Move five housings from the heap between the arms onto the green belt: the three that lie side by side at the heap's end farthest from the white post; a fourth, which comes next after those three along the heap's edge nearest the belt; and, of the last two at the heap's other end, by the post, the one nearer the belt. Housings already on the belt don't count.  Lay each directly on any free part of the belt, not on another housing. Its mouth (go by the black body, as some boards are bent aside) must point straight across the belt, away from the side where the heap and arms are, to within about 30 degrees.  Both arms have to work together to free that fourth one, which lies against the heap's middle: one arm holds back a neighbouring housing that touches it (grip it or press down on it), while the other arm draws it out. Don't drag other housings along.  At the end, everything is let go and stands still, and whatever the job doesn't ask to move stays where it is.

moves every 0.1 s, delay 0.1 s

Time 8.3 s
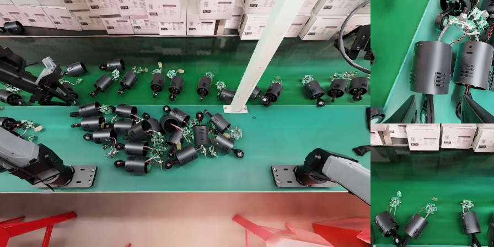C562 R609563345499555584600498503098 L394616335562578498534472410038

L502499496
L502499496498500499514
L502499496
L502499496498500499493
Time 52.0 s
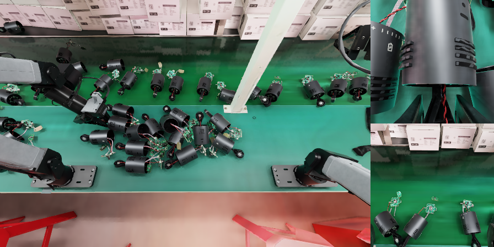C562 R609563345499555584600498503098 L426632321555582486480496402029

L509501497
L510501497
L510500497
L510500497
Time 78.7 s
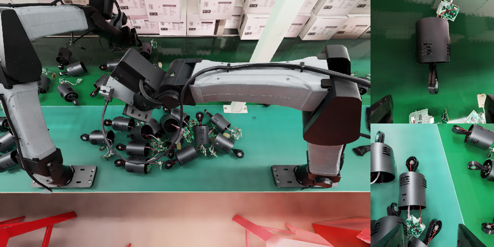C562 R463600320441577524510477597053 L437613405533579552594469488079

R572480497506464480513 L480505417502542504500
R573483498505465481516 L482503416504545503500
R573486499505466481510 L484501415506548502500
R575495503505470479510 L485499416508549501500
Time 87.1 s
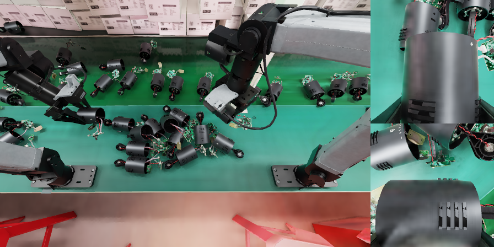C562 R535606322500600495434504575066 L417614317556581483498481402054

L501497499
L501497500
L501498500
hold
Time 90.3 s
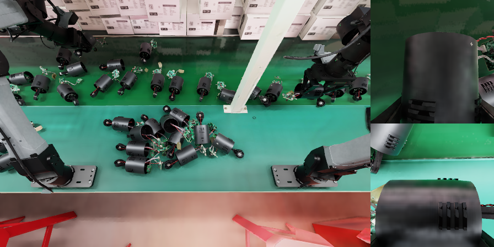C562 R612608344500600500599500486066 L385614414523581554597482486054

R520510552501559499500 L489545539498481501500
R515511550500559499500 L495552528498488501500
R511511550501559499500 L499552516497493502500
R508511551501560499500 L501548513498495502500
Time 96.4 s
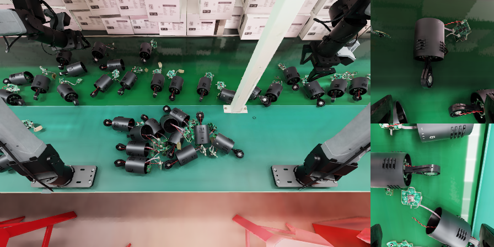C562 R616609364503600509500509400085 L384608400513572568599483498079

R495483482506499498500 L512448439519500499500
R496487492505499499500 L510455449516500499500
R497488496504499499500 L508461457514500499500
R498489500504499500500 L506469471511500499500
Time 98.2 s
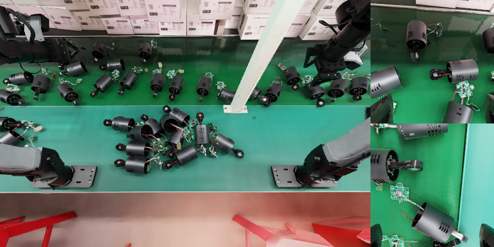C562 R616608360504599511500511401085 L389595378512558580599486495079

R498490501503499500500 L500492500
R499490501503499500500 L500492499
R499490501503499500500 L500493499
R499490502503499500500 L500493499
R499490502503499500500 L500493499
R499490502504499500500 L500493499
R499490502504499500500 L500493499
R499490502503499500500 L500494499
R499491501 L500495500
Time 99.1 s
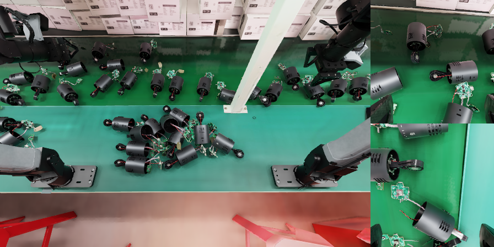C562 R616607360504599511500511401085 L389594378512557581599486495079

R499491501503499500500 L500498500
R499491502503499500500
R499491502503499500500
R499491502503499500500
R499491502503499500500
R499491501503499500500
R499491501503499500500
R499491502503499500500
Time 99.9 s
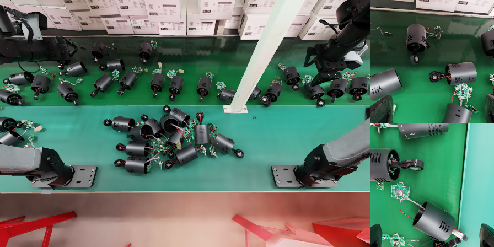C562 R616607360504599511500511401085 L390593378513557581599486494079

R499492502
R499493502
R499493502
R499493502
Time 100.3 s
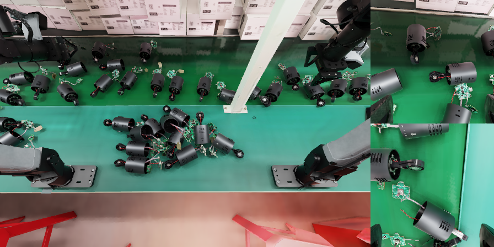C562 R616607360504599512500512401085 L389593378513557581599486495079

R499493501
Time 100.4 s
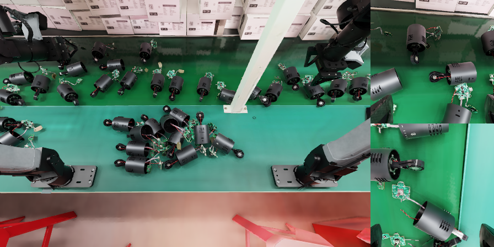C562 R616607360504599512500512401085 L389593378513557581599486495079

done
